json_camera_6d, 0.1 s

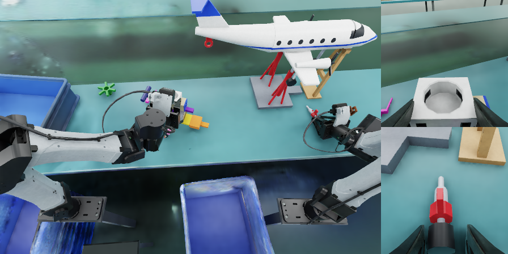R 530 -32 816, -21 -50 84, 97 -21 11, 37. L -62 -90 661, 27 -73 62, 96 24 -14, 48. Camera 714, -1 -49 -87
{"right": {"position": [0.530, -0.032, 0.816], "rotation": [-0.121, -0.836, -0.534, 0.970, -0.213, 0.113], "gripper": 0.037}, "left": {"position": [-0.062, -0.090, 0.661], "rotation": [0.047, -0.634, -0.772, 0.960, 0.241, -0.140], "gripper": 0.048}}

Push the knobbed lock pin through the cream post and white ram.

{"right": {"position": [0.530, -0.032, 0.816], "rotation": [-0.121, -0.837, -0.534, 0.970, -0.213, 0.113], "gripper": 0.022}, "left": {"position": [-0.062, -0.090, 0.661], "rotation": [0.047, -0.634, -0.772, 0.961, 0.241, -0.140], "gripper": 0.046}}
